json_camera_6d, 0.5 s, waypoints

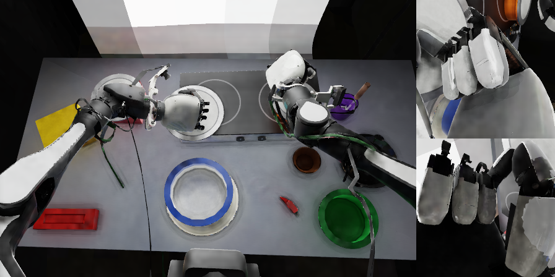R 225 -119 805, 1 30 95, 27 92 -29, 0, tips 44 84 62, 45 58 67, 26 75 5, 39 74 -10, 51 73 -28. L -58 -85 879, 10 0 99, 97 23 -10, 0, tips 21 -84 72, 19 -57 73, 18 -73 13, 35 -73 3, 51 -72 -7. Camera 870, -4 -36 -93
{"right": {"position": [0.225, -0.119, 0.805], "rotation": [0.962, -0.266, 0.069, 0.274, 0.917, -0.289], "gripper": 0.000, "thumb": [0.044, 0.084, 0.062], "index": [0.045, 0.058, 0.067], "middle": [0.026, 0.075, 0.005], "ring": [0.039, 0.074, -0.010], "little": [0.051, 0.073, -0.028]}, "left": {"position": [-0.058, -0.085, 0.879], "rotation": [0.225, -0.974, -0.027, 0.969, 0.227, -0.100], "gripper": 0.000, "thumb": [0.021, -0.084, 0.072], "index": [0.019, -0.057, 0.073], "middle": [0.018, -0.073, 0.013], "ring": [0.035, -0.073, 0.003], "little": [0.051, -0.072, -0.007]}}

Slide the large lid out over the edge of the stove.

{"right": {"position": [0.227, -0.119, 0.805], "rotation": [0.964, -0.258, 0.063, 0.265, 0.920, -0.289], "gripper": 0.000, "thumb": [0.044, 0.084, 0.062], "index": [0.045, 0.058, 0.067], "middle": [0.026, 0.075, 0.005], "ring": [0.039, 0.074, -0.010], "little": [0.051, 0.073, -0.028]}, "left": {"position": [-0.064, -0.085, 0.867], "rotation": [0.242, -0.970, -0.009, 0.967, 0.242, -0.078], "gripper": 0.000, "thumb": [0.021, -0.084, 0.072], "index": [0.019, -0.057, 0.073], "middle": [0.018, -0.073, 0.013], "ring": [0.035, -0.073, 0.003], "little": [0.051, -0.072, -0.007]}}
